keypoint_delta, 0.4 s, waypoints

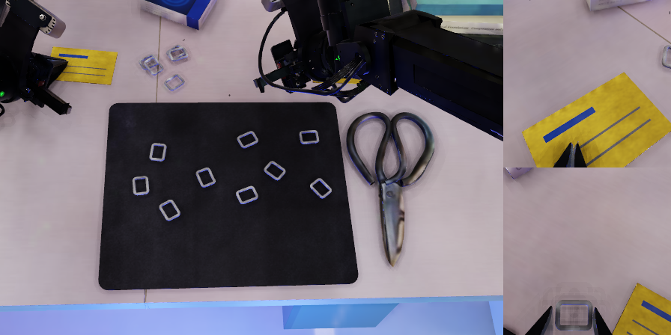R 88 656 500, -30 80 53, 87 0 50, 24. L -224 692 505, 48 59 65, 79 2 -61, 0. Camera 703, 4 89 46, 100 -5 0

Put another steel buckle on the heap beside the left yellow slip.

R437493505520505504478505481 L499512495494510495493511494
